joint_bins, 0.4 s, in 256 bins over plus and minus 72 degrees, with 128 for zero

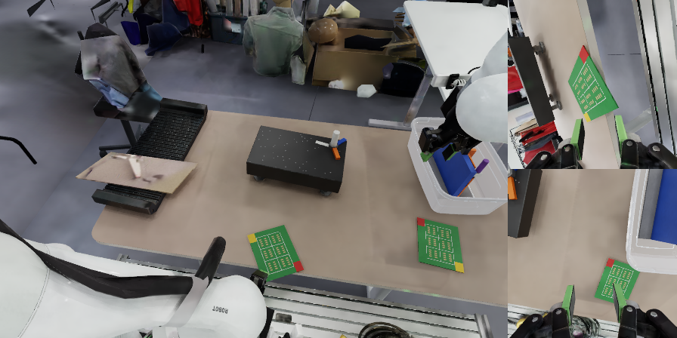R joints 20 -24 -5 -131 -3 118 4, 462 -295 254, 17 4 -99, 25 -97 0, 50. L joints -53 -22 -35 -167 74 137 -46, 177 68 48, 80 -16 -58, -57 12 -82, 40. Camera -113 37 798, 64 11 -76, 17 -99 0

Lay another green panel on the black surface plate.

128 128 128 128 128 128 128 144 138 147 127 134 150 123 112 116
